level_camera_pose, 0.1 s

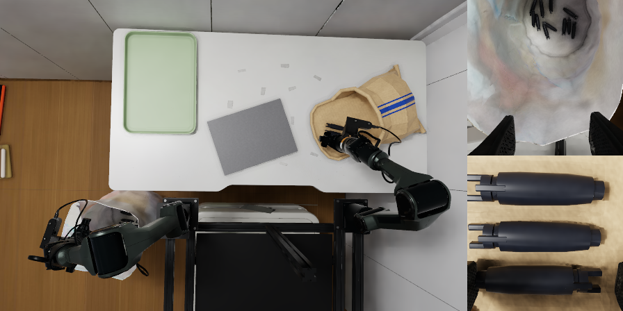R 448 1096 96, 5 98 19, 98 -1 -21, 85. L -431 1036 -249, -10 99 -10, 25 12 96, 44. Camera 1116, 6 100 4, 100 -6 0
R612774274505598519598499479085 L392759188490599490525512596044

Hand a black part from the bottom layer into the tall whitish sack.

R612774274505598519598499478043 L394758194491599491526511596044
